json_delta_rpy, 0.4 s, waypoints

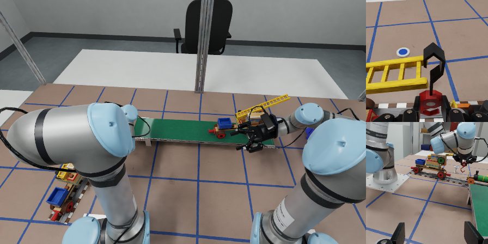R 404 -147 221, -21 93 -31, 97 25 8, 72. L 471 533 135, 12 74 -66, 99 -16 0, 29. Camera -110 57 897, 67 3 -74, 6 -100 1

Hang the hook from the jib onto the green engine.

{"right": {"position": {"x": 0.1, "y": -0.3, "z": -0.1}}, "left": {"position": {"x": -12.6, "y": 2.2, "z": -12.2}, "rotation": {"roll": -0.1, "pitch": 0.1, "yaw": 0.1}, "grip": 0.00}}
